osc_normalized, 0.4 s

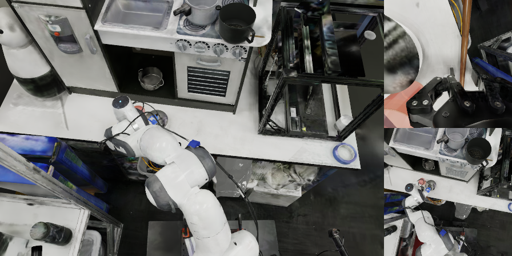R 555 374 18, 0 1 -100, -86 52 1, 39. Camera -42 100 1296, 46 0 -89, -1 -100 0

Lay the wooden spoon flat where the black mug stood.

[0.000, 0.000, 0.004, -0.005, 0.003, -0.004, 1.00]
